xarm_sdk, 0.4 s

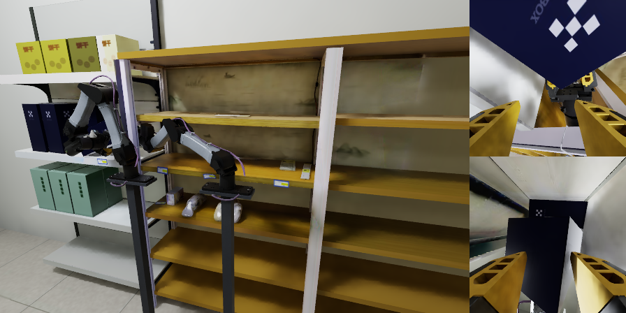R 281 455 131, 36 92 18, 10 15 -98, 59. L 163 465 99, 98 -10 -19, 13 -44 89, 73. Camera -828 -508 359, 92 28 -26, 28 -96 0
right.set_servo_cartesian([281.4, 455.3, 131.2, -79.8, -2.3, -21.9])
right.set_gripper_position(537)
left.set_servo_cartesian([163.3, 465.2, 99.0, 102.0, -24.8, 79.1])
left.set_gripper_position(666)

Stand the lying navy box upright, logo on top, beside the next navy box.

right.set_servo_cartesian([274.6, 458.8, 117.8, -79.8, 0.0, -19.9])
right.set_gripper_position(530)
left.set_servo_cartesian([159.6, 462.8, 107.4, 101.3, -25.0, 81.0])
left.set_gripper_position(675)
